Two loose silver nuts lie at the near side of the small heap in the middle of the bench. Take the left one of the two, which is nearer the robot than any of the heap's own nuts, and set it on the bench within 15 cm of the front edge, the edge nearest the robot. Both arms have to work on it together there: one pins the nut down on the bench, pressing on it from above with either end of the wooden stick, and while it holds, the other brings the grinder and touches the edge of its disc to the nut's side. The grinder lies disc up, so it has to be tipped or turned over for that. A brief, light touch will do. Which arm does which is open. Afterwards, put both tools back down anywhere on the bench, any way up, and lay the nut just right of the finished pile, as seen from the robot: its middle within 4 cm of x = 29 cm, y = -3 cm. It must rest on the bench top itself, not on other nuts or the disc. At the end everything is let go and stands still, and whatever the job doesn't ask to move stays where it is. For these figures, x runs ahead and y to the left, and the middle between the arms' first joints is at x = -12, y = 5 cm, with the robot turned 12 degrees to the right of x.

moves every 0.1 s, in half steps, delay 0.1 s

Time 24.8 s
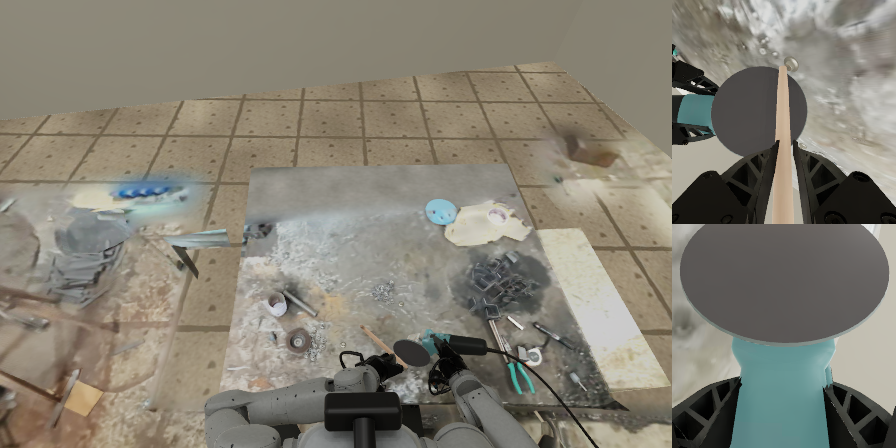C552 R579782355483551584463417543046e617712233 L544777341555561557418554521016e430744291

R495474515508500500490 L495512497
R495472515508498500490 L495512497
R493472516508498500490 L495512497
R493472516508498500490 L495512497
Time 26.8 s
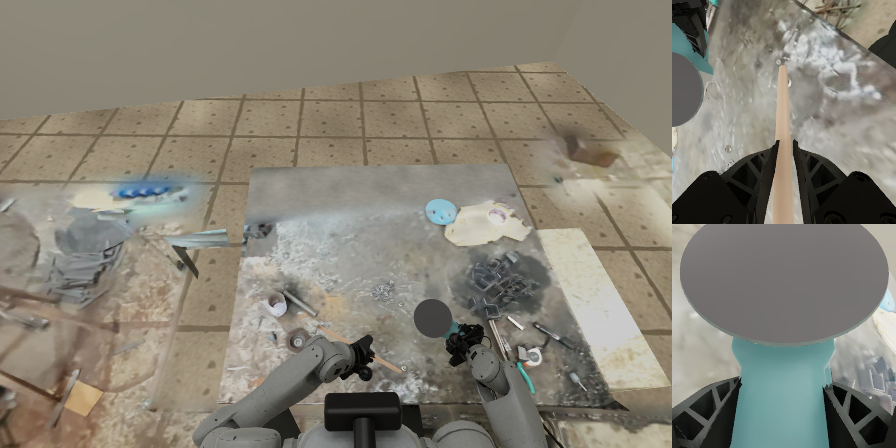C552 R594781362489571570562450560046e608729237 L527775338557579524449557436016e427747280

R504488526490532537490 L460536476446462479490e475498450
R500486531490534539490 L461542472449464480490
R501486535490534537490 L468544466448464478490
R501492543490532537490 L471554461446464479490
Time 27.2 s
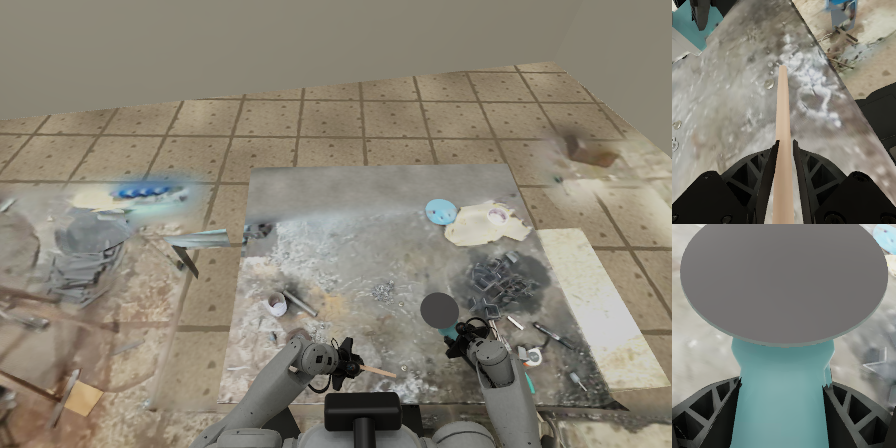C552 R594783364485577563586479546046e604737243 L520783332565575509476532408016e424748270

R505498550490532539490 L475558460444464479490
R508518547497518523490 L483562469462474486490
R509534543506504507490 L488564482480484492490
R505532525 L494548491491494496490
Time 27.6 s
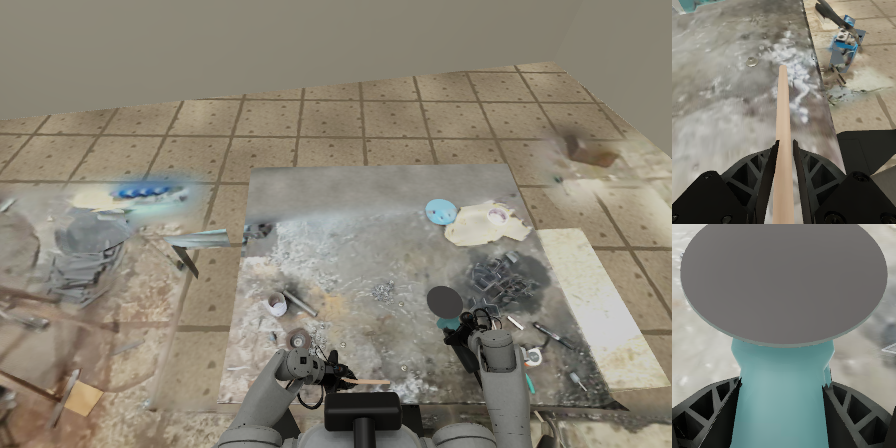C552 R596789370480578559595501531046e599743252 L516795324573568500497503400016e425749258

R501518516 L498532500
R499498515506500499490 L501510506502498500531
R501492512506500499490 L503500503502498500531
R500492510506500501490 L500500502502498500525
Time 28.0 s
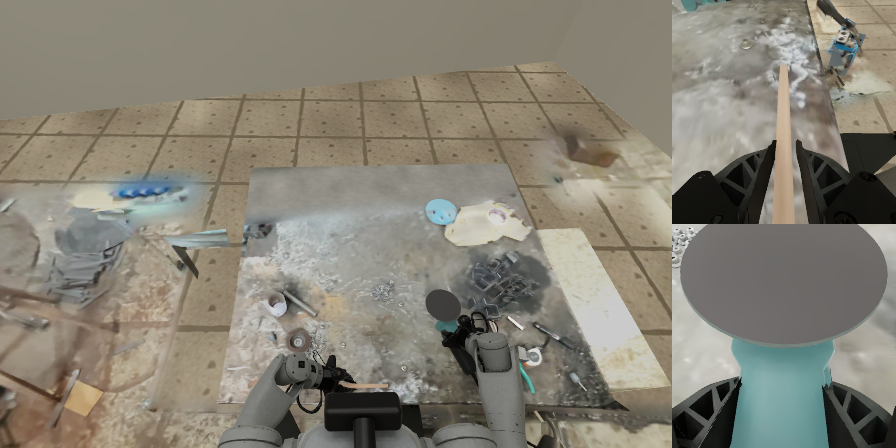C552 R596796371480578559595501531046e598744253 L515801323574567499499500400030e426749256

R500496508506500501490 L501498504502498500506
R501502504 L501496504
R502506502 L501496506
R502506500502500500514 L501498506
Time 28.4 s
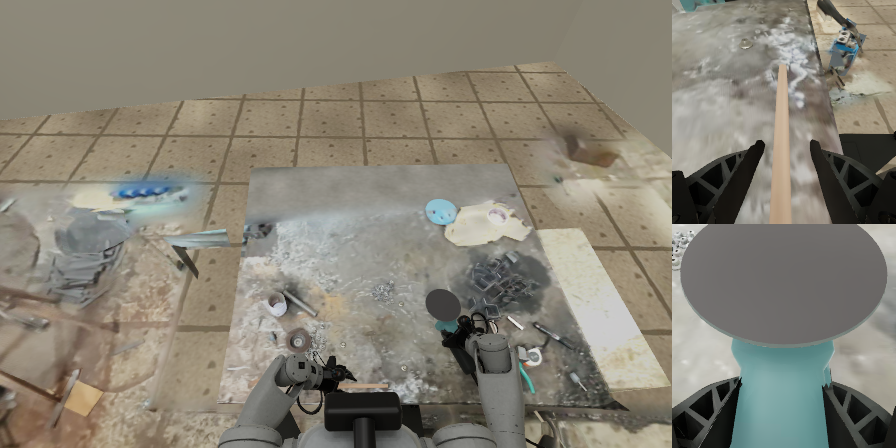C552 R596797371480577561595500531046e597744253 L515801323574567500499500400045e426749256

R502506500500500500514 L501498506
R502504500500500500528 L499498506
R500502500500500500518 L499498506
R498500500500500500510 L501498506
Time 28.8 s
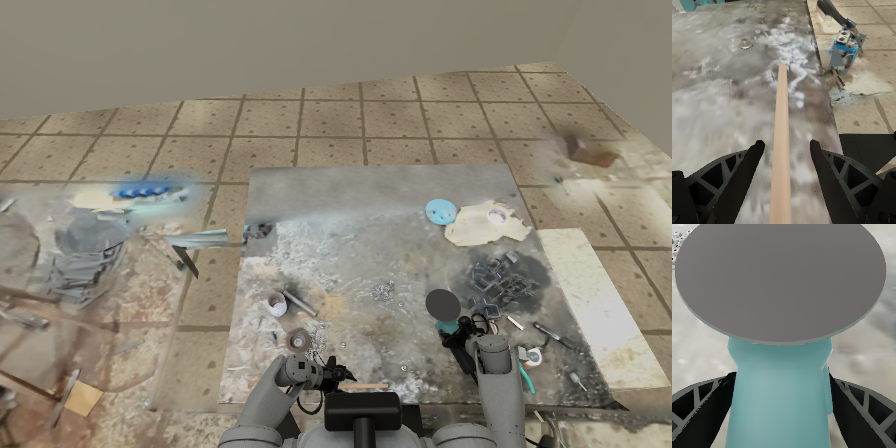C552 R597797371480576561595500531069e597744252 L515801323574567500499500400045e426749256

L501496506
L499496506
L499498506
L501498506
L501496506
L499496506
L499498506
L501498506
L501496506
L499496506
L499498506
L501498506
L501496506
L499496506
R504470491 L491464506
R506438482502498500500 L482432504
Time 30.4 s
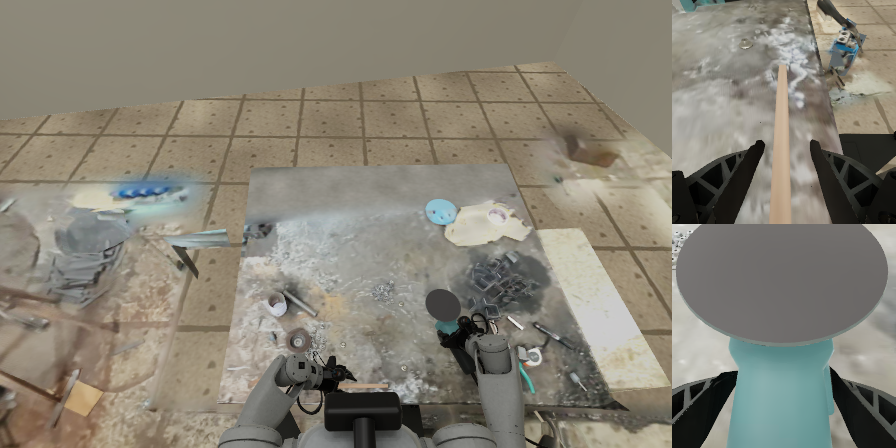C552 R596796371480577561595501531075e597744252 L515800323574567499499500400045e425749255

R507404464506496501500 L449406503
R501390449506494501500 L420400499
R460420437506494501500 L397414498
R420454433506496501500 L390428495
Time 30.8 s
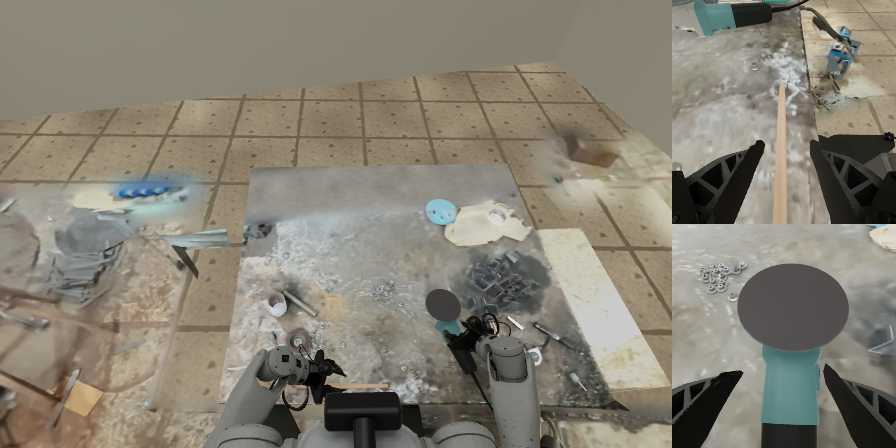C552 R595778364477574563594500534075e599740243 L504782322575567499499500400045e417743254

R397498422503496503491 L413454494e433438482
R401516419504494501491 L438472497e443444492
R403536410504494501484 L467490497
R408544403503494503488 L490496502
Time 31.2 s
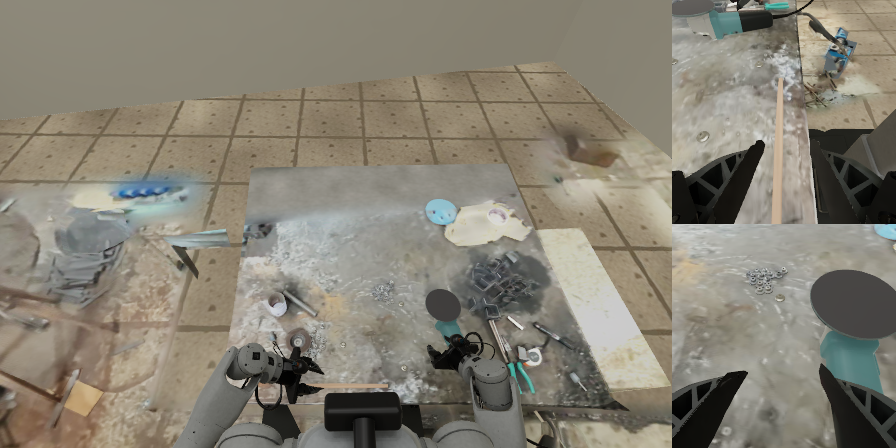C552 R576777349475571566593499537065e589740227 L489773321574567500500500400045e406733250

R417560409501494504482e447450407 L500498502
R425572418501496504488e455448424 L501496504e482482510
R447566444501496504487 L501496504e480478512
R468558466498498502492
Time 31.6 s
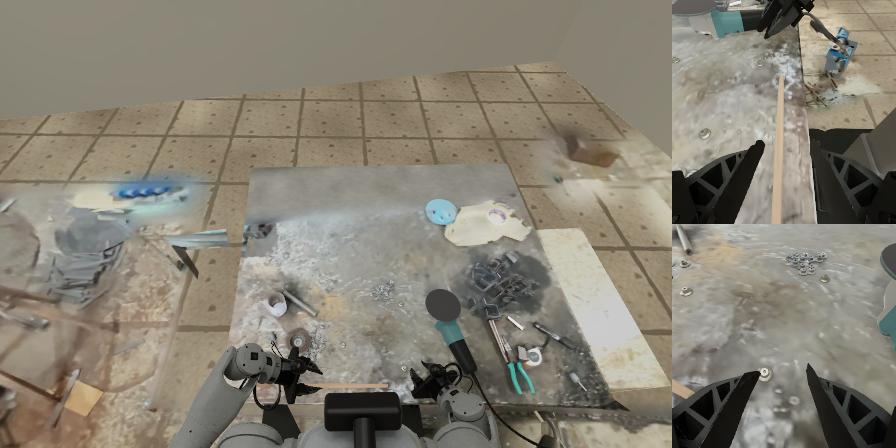C552 R561787334471568568592499540044e578732211 L488773321574567500500500400045e404731250

R491532486498500500495 L501496504
R496514491 L501496504
R501504496 L501496504
R501504496 L501498504
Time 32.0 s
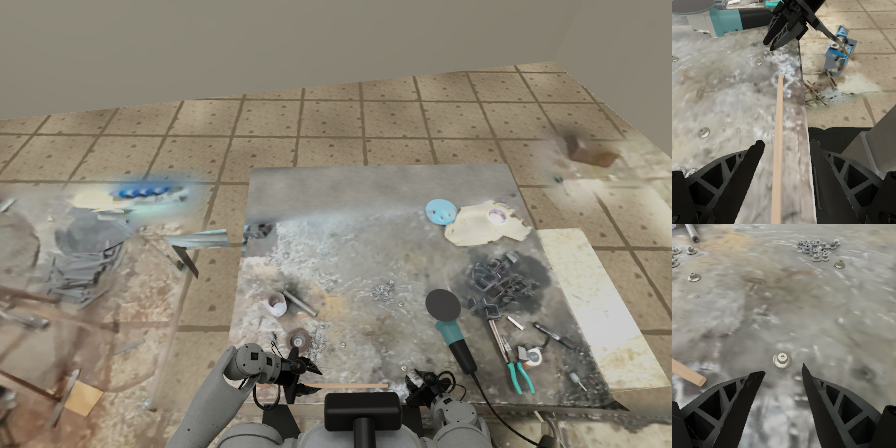C552 R558793331471568567591500540038e576731209 L488773321574567500500500400045e403730251

R501504496 L501498504
R501504496 L501496504
R502504498 L501498504
hold
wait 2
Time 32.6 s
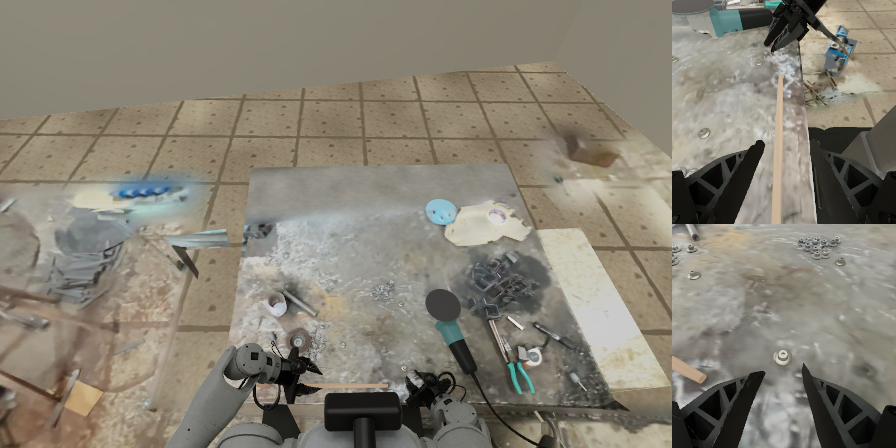C552 R558793331470568567591500540038e576731209 L488773321574567500500500400045e403730251

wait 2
R496506509
R492514518
R486526532
R484538538
R488532529
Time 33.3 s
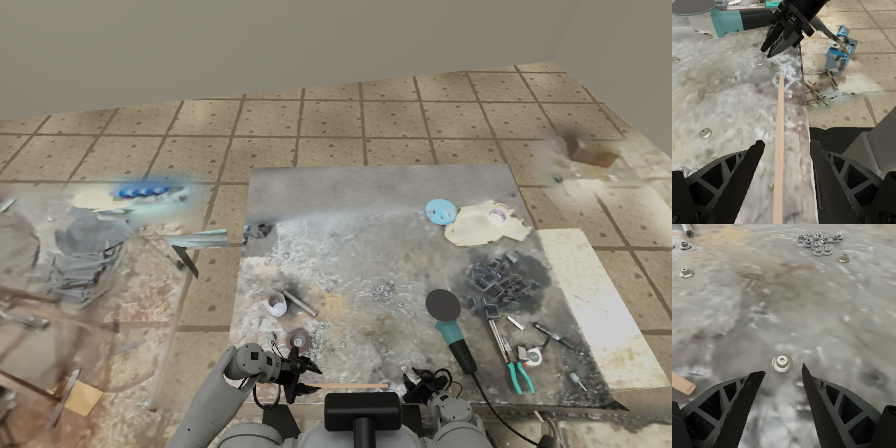C552 R557797335471568567592500540038e576735212 L488773321574567500500501400045e403730251

R491524516
R496512509500498500471
R497504503500498500471
R500504498498500498483
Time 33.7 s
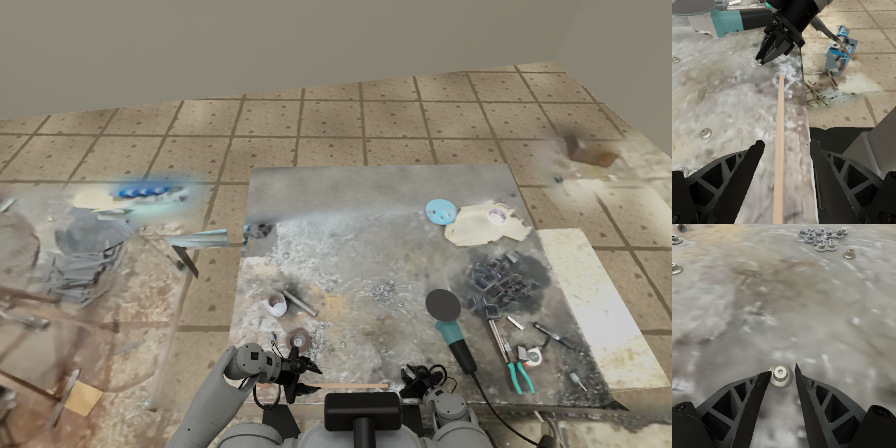C552 R555801339470568567591500540023e575738216 L488773321574567500500501400045e403730251

R500504498498500498489
R498504498500500500489
R497504497500500500489
R499504496
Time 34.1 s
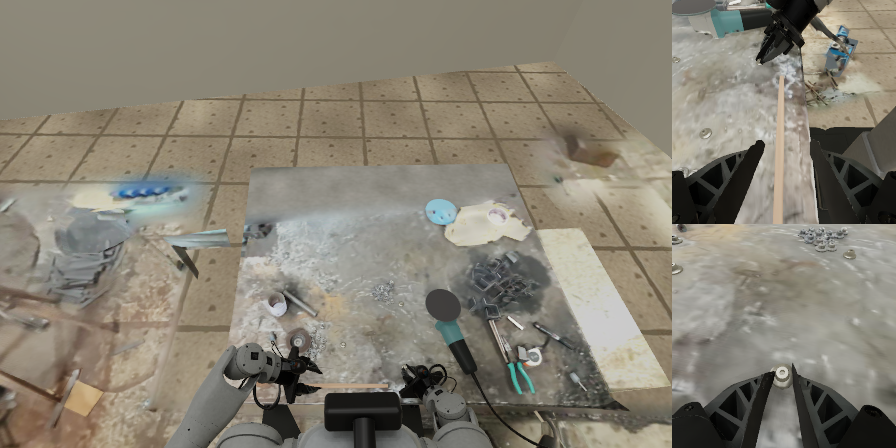C552 R555801339470568567591500540020e576738216 L488773321574567500500501400045e403730251

R499504496
R499504496
R499504496
R499504496
R499504496
R499504496
R500504498
R500504498
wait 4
R487482505
R472460514
R434446543502490502490
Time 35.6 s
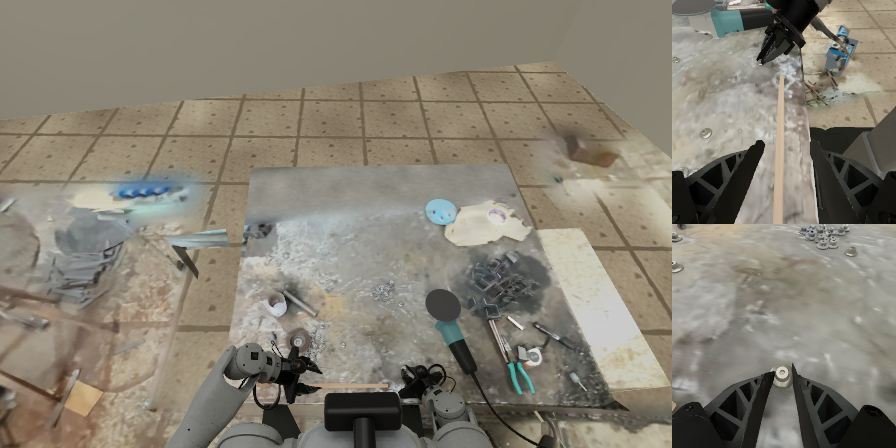C552 R554800338471569566592500540020e575739218 L488773321574567500500501400045e403730251

R404442568504482501490
R388454579506476501490
R384464580506472501490
R386484578504472501490
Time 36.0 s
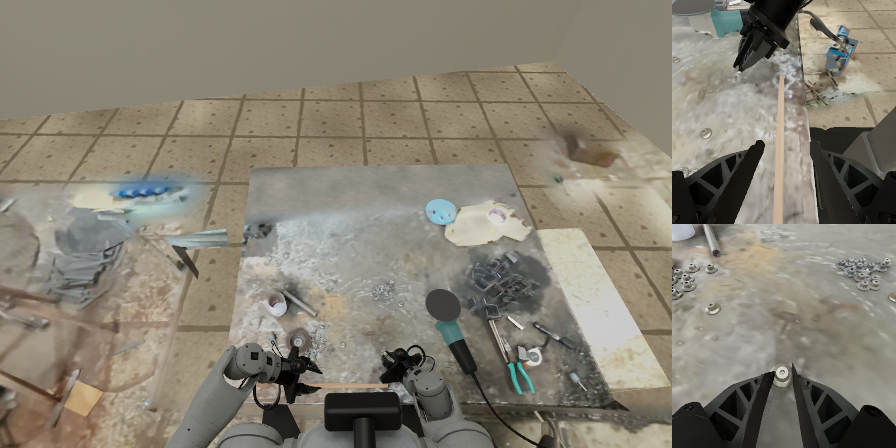C552 R535793349463570561586501551020e576747230 L488773321574567500500501400045e403730251

R386490580506472501490
R391506575504478501490
R395514572504482501490
R422524554502490502490
